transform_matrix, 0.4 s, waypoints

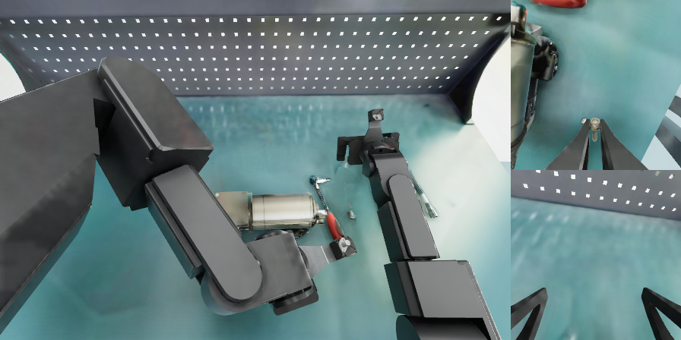R 610 -265 75, 85 -9 -52, -2 -99 14, 99. L 266 -31 131, 8 -19 -98, -96 -30 -2, 11. Base. Camera 217 26 578, 51 0 -86, -1 -100 0
right matrix: 0.524 -0.016 0.851 0.610 0.110 -0.990 -0.087 -0.265 0.844 0.139 -0.517 0.075; gripper: 0.099
left matrix: 0.286 -0.955 0.077 0.266 -0.937 -0.296 -0.187 -0.031 0.201 -0.018 -0.979 0.131; gripper: 0.011
base: 0.000 0.000 0.000

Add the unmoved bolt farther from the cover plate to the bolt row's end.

right matrix: 0.525 -0.017 0.851 0.610 0.110 -0.990 -0.087 -0.265 0.844 0.139 -0.518 0.075; gripper: 0.100
left matrix: 0.003 -1.000 0.014 0.259 -0.984 -0.005 -0.180 -0.027 0.181 -0.013 -0.983 0.045; gripper: 0.000
